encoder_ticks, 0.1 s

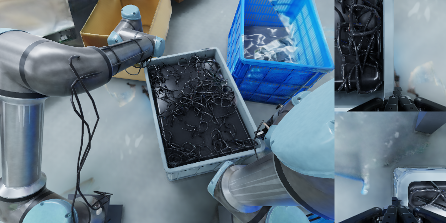R joints 49 -90 149 -150 -90 -54, 315 -409 355, 0 0 -100, -22 98 0, 0. L joints 68 -43 75 -121 -90 -35, 740 152 352, 0 1 -100, -22 97 1, 0. Camera 52 -19 1126, 45 3 -89, 1 -100 -3
2600,1029,3743,341,1023,1433,0,2826,1558,2896,666,1026,1654,0

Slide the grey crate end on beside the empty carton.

2603,1031,3744,345,1021,1438,0,2825,1564,2884,674,1019,1658,0
